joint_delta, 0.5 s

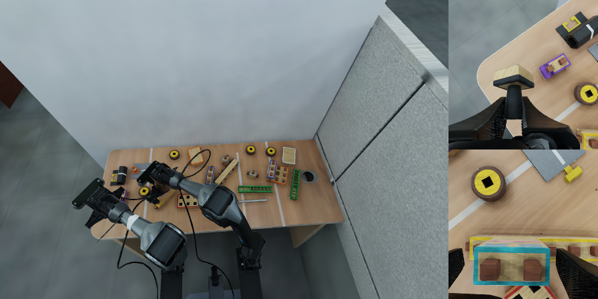R joints 53 114 -88 -1 55 2, 260 208 81, 16 20 -97, 80 -59 1, 98. L joints 53 70 -54 1 56 -1, 154 386 164, 22 33 -92, 83 -55 0, 17. Camera -173 -37 1026, 56 -3 -83, -4 -100 0

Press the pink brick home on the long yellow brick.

R495508508505497498501 L500500500500500500483
